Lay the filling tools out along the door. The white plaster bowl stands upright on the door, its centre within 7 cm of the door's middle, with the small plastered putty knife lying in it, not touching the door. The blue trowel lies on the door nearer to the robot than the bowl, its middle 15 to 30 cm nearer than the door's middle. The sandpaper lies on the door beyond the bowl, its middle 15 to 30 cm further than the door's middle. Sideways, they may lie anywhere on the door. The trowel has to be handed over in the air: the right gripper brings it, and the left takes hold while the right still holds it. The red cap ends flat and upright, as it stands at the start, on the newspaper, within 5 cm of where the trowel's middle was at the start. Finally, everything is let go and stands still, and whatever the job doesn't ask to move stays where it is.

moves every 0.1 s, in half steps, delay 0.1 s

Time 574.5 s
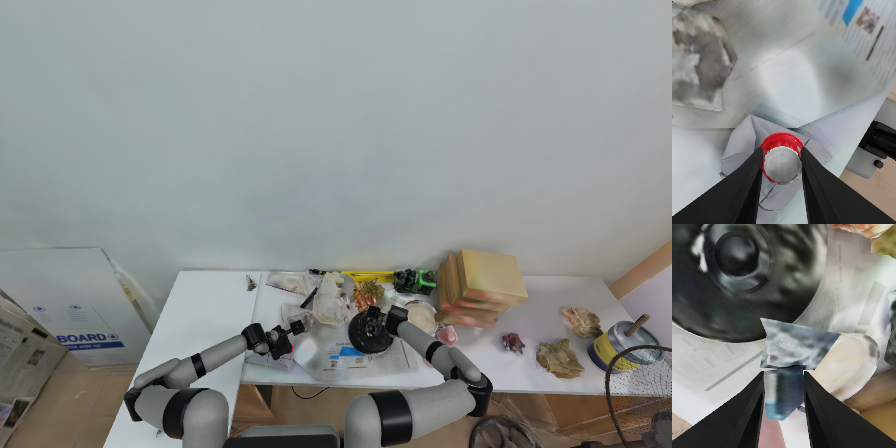C546 R567779374515596524538472588030e580685295 L464784354533593517545500411029e392711294

R532498512506524500490 L545498479500514500490
R534506515506518498490 L551498480500514497490
R545514525509522498490 L554504477501518502490
R563520533512522495490 L556516473498518501490
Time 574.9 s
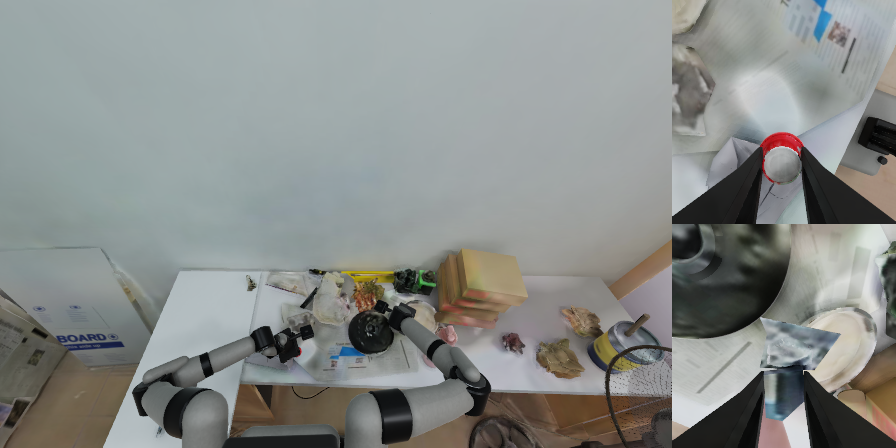C546 R575779378520594526551467580030e580687296 L473785349535593514536500407029e394712297

R559526531510516494490 L550518481500514500490
R546528529507512496490 L533520490501510502490
R518518518506504500490 L519512491500506500490
R516510518507502499490 L515512495500506500490
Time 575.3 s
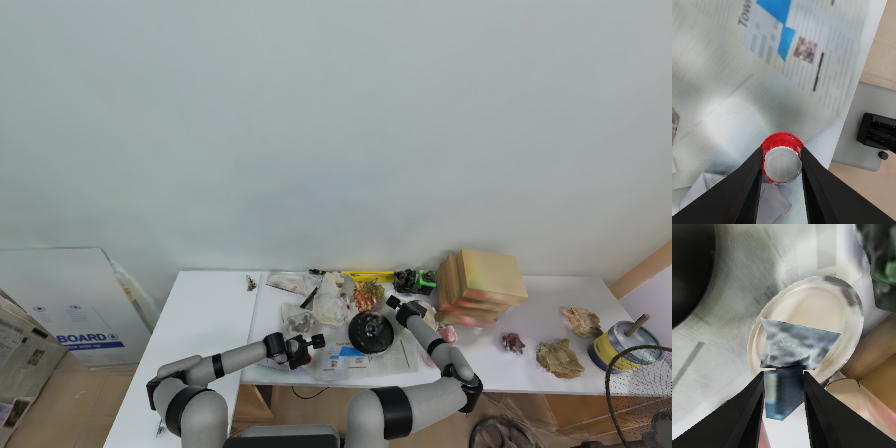C546 R587784383526592529559461570030e579693298 L482788345536593510527500404029e399715300

R523510520506502498490 L515516495
R527512522505502496490 L516518491498506501490
R519514516504502499490 L515512495
R510512515504500499490 L510512494
